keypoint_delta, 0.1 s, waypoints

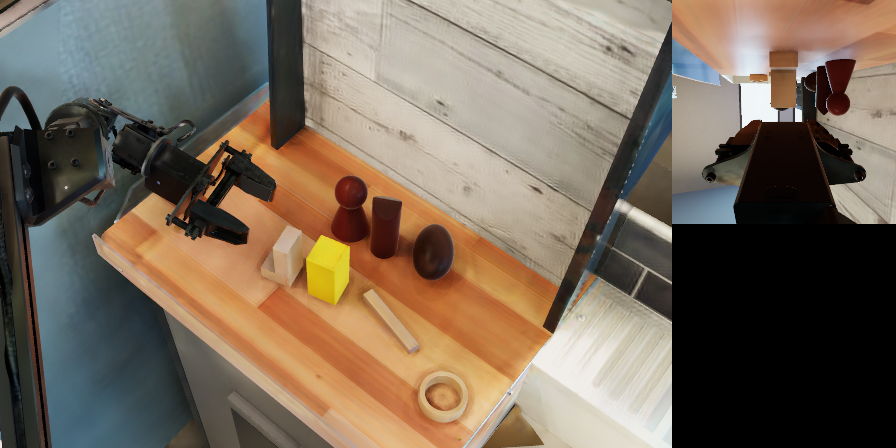R -76 593 442, 87 26 -42, 43 0 90, 44. Camera 672, 0 81 58, 100 0 0

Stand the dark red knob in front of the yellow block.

R525473510488523492497524511
